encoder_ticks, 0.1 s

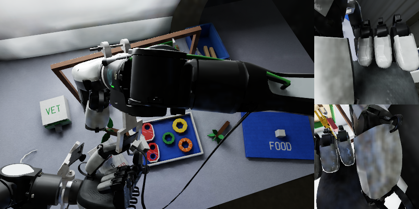R joints 4 -93 64 -30 -55 13, 371 128 221, -43 58 -69, -90 -17 41, 0, tips 24 85 76, 27 62 81, 23 74 8, 41 72 -2, 58 70 -13. L joints 60 -62 67 72 -73 159, 316 59 190, 69 -72 -1, -70 -67 -24, 13, tips 35 -91 68, 36 -55 75, 15 -76 6, 30 -74 -6, 46 -72 -18. Camera 225 27 636, 36 -7 -93, -20 -98 0
2097,989,2772,1705,1418,2201,0,24,85,76,27,62,81,23,74,8,41,72,-2,58,70,-13,2726,1338,2808,2871,1213,3860,13,35,-91,68,36,-55,75,15,-76,6,30,-74,-6,46,-72,-18

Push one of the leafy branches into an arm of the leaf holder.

2091,975,2773,1691,1412,2218,0,24,85,76,27,62,81,23,74,8,41,72,-2,58,70,-13,2726,1338,2808,2871,1213,3860,0,35,-91,67,36,-55,75,15,-76,6,30,-74,-6,46,-72,-18
